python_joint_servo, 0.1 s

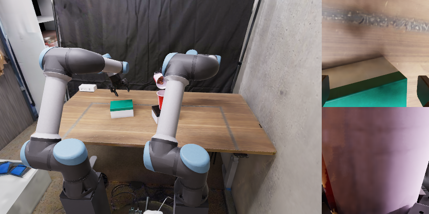R joints -193 -45 56 -39 -26 -244, 694 -43 260, -19 96 -20, -2 20 98, 68. L joints -186 -51 73 -109 -112 -14, 718 221 122, -9 -37 -92, 17 -92 36, 85. Camera -541 -154 757, 86 6 -51, 7 -100 0
right.servo_j([-3.364, -0.791, 0.986, -0.673, -0.462, -4.258])
right.gripper.move(0.068)
left.servo_j([-3.238, -0.895, 1.280, -1.903, -1.958, -0.238])
left.gripper.move(0.085)

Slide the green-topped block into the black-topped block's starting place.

right.servo_j([-3.366, -0.822, 1.018, -0.682, -0.462, -4.357])
left.servo_j([-3.215, -0.814, 1.248, -1.913, -1.968, -0.291])
